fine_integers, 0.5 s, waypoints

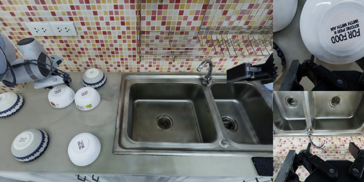R 351 -307 392, 49 -1 -87, 1 100 0, 88. L 619 462 16, 7 1 -100, -32 95 -1, 88. Camera 73 -24 695, 62 3 -79, 3 -100 -2
35064,-30705,39153,86,26285,-52,8760,61879,46223,1578,-4986,30330,-25,8800

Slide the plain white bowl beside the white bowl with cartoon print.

35063,-30704,39156,87,26285,-52,8764,60168,45598,2362,-5482,30404,157,8800
